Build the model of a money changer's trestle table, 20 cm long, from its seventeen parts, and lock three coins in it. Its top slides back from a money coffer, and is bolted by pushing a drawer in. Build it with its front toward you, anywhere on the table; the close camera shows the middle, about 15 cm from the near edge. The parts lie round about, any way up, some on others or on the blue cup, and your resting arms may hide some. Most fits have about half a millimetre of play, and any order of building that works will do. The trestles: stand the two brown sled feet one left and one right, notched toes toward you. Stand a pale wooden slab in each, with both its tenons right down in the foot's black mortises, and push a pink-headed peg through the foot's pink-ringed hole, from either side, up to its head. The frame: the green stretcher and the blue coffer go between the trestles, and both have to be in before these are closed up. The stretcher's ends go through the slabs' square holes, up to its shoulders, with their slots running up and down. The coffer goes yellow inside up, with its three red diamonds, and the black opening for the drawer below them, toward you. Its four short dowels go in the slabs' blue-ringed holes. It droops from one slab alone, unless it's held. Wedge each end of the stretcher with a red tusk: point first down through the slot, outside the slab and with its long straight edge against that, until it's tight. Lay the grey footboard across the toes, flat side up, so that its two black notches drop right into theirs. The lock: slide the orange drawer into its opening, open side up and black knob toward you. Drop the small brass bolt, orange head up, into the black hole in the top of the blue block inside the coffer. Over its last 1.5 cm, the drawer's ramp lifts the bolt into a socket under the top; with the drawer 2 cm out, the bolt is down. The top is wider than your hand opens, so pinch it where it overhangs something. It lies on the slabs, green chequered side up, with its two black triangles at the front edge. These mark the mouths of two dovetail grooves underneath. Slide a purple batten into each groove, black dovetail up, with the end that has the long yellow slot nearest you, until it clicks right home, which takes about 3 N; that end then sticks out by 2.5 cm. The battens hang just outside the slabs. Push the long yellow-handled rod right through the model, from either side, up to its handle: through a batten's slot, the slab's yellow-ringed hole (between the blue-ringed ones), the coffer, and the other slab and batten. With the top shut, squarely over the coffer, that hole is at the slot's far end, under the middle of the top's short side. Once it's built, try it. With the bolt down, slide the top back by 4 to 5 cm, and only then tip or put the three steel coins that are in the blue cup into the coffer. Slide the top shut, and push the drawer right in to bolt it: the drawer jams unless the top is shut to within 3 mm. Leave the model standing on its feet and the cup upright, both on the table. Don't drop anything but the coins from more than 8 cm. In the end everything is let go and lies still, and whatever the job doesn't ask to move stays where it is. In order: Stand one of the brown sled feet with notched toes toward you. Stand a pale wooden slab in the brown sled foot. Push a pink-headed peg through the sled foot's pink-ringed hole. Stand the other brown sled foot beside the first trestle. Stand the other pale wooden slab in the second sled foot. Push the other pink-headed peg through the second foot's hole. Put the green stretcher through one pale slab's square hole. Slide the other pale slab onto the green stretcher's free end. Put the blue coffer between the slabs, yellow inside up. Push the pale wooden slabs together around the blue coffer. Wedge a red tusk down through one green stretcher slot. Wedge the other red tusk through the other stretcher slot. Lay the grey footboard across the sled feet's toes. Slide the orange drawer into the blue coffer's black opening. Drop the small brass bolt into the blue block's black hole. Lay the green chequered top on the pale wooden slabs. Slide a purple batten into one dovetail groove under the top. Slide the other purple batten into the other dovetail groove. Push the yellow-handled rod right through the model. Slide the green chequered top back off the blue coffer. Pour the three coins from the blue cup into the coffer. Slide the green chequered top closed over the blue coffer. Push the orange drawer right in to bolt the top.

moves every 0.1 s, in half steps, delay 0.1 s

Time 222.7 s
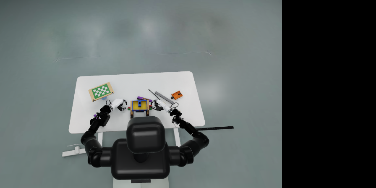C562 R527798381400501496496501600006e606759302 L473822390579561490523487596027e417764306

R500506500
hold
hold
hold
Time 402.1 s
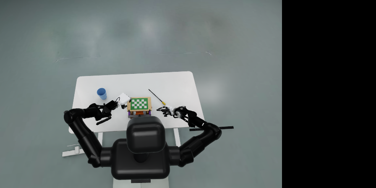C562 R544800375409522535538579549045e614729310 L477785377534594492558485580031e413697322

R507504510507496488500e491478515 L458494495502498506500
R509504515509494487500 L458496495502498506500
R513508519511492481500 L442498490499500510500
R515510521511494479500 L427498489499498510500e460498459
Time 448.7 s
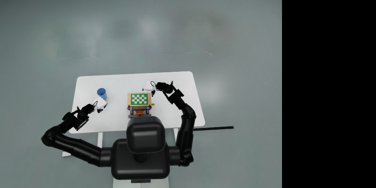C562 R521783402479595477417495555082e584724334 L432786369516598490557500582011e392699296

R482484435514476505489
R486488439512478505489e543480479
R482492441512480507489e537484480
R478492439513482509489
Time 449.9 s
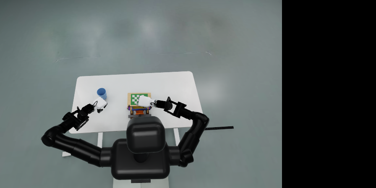C562 R506784374465593490409469528026e599727326 L432786369516598490557500582011e392699296

R484518497500500506489
R486520497500500506491
R488516497500502506495
R490514497
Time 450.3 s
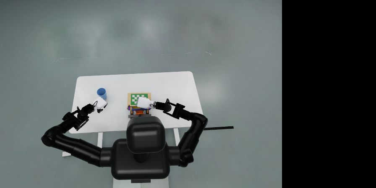C562 R503787374461591490411465529009e598730326 L432786369516598490557500582011e392699296

R490514497500502504500
R490512497
R492514498500500504500
R494508498
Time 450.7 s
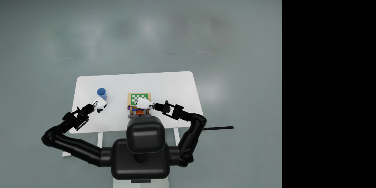C562 R501789373458590491412462529009e597733326 L432786369516598490557500582011e392699296

R498506500
hold
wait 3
R500500508
R499500514
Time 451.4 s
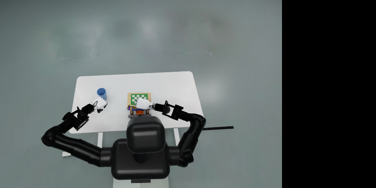C562 R501790374458590490412462529009e597734327 L432786369516598490557500582011e392699296

R499500512502500500500
R499498510
R499498512
R499498514
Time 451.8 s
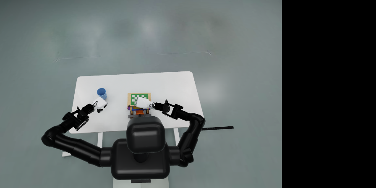C562 R501790376458590491412462529009e596734327 L432786369516598490557500582011e392699296

R499498516
R499498512
R500500506
hold
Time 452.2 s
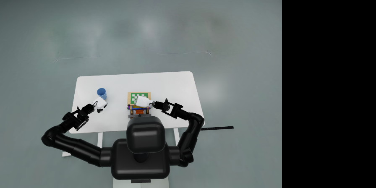C562 R501789378457590491412461529008e595734328 L432786369516598490557500582011e392699296

hold
hold
R503496490 L498502498502492496500
R501492480 L494504498507486490500
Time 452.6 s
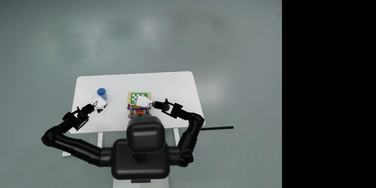C562 R501789378458590491412462529008e595733327 L432785369517598491555498584011e392699295

R505474478500502500500 L493510492507480482508
R509460483 L489514489507474476508
R537464490500508494500 L487514489507474478513
R562478494499514490500 L487514491507476480512
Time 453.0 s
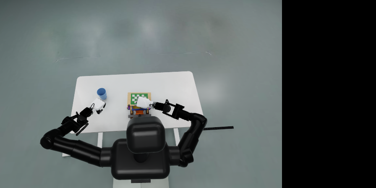C562 R504784374460591492412464532008e599730325 L430787369531595502539485591017e390701292

R554486497498512492500 L490512493505484484507
R556492499498512492500 L492514494505486486513
R564496496497516490500 L492512498505482486512
R574498497497518490500 L492514496505482486507
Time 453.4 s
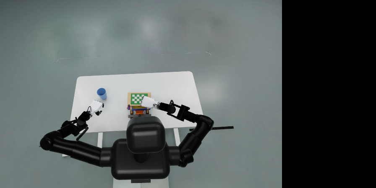C562 R517783374466594493414472542008e606725320 L429788369541591511525477594030e389703291

R546498497498510494500 L498510496503490490500
R548498499498510494500 L496512496503490490513
R560498496497514492500 L496510502505486486513
R574498499495518490500 L492516502505482484508
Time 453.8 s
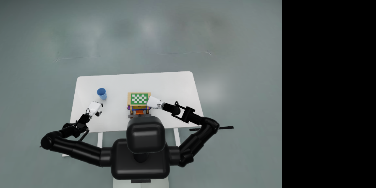C562 R529783373471595494417478551008e611722314 L428789369547586519514471595039e389705292

R546496499496512494500 L496512500503488490500e494522496
R546496497498512494500 L498512502502490492513e492524496
R561498494497514492500 L486526493501484488513
R574500497495518490500 L488522501503482484508
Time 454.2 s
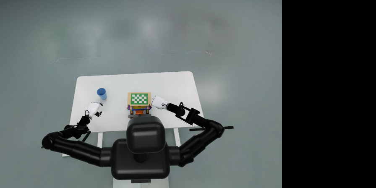C562 R540783373476597494421484560008e615719309 L426791370552581527502467594049e388709292

R546498497496510494500 L498512504503490490500
R546498497498510496500 L494518502501488490512
R560498496496514494500 L493516510505484486512
R572500496495518492500 L484538495499482486507
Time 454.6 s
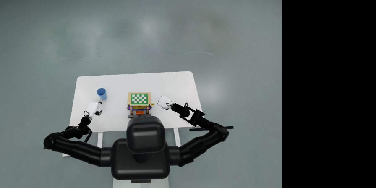C562 R552784372480598493427490568008e618716303 L427789376556573538490460591059e387715292

R544498497496512496500 L485546481495488492500
R546498497496512496500 L491536491497488492513
R560498496494514494500 L492528505501484486513
R574498497494518494500 L494532508503482484508
